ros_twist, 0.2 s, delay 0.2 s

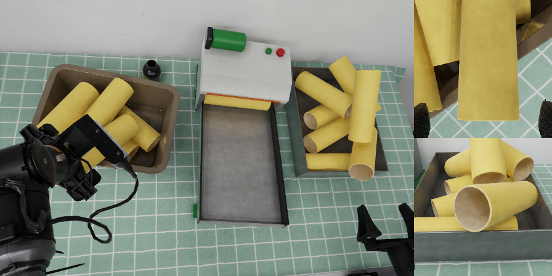R 178 -296 145, 96 -4 -28, -3 -100 2, 100. L 305 347 183, 31 -1 -95, -72 -66 -23, 74. Camera 156 206 733, 31 -19 -93, -7 -98 17

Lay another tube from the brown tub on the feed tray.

right_twist: {linear: {x: 0.000, y: 0.000, z: 0.000}, angular: {x: 0.00, y: 0.00, z: 0.00}}
right_gripper: {position: 0.100}
left_twist: {linear: {x: 0.022, y: -0.001, z: -0.066}, angular: {x: 0.00, y: 0.01, z: 0.01}}
left_gripper: {position: 0.075}
